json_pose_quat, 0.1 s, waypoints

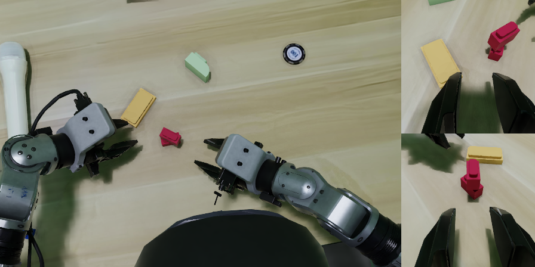R 219 4 49, 46 76 -47, 85 -53 -2, 30. L 262 128 49, 27 -73 -62, -93 -36 3, 29. Camera 112 24 707, 21 -2 -98, -10 -99 0
{"right": {"position": [0.219, 0.004, 0.049], "rotation": [0.260, -0.752, -0.411, -0.445], "gripper": 0.030}, "left": {"position": [0.262, 0.128, 0.049], "rotation": [0.255, 0.747, -0.504, 0.350], "gripper": 0.029}}

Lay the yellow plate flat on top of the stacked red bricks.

{"right": {"position": [0.218, 0.003, 0.048], "gripper": 0.031}, "left": {"position": [0.277, 0.125, 0.056], "rotation": [0.204, 0.798, -0.445, 0.352], "gripper": 0.030}}
